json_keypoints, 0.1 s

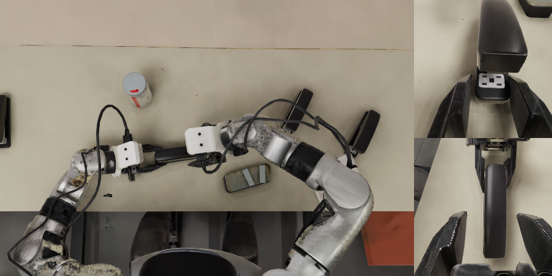R 249 9 89, -17 68 -71, 98 22 -2, 46. L 241 80 18, 17 -88 -44, -98 -21 3, 29. Camera 153 -2 855, 16 -3 -99, 3 -100 3
{"right": {"points": [268.5, -73.6, 174.6, 216.3, 1.3, 90.0, 280.8, 15.7, 88.8]}, "left": {"points": [219.8, 185.7, 70.2, 216.7, 74.8, 18.3, 264.6, 84.9, 17.0]}}

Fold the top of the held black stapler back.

{"right": {"points": [272.5, -55.9, 178.2, 221.3, 19.4, 93.5, 285.0, 33.8, 93.0]}, "left": {"points": [220.5, 190.3, 68.1, 233.8, 82.6, 16.0, 253.3, 87.0, 15.7]}}
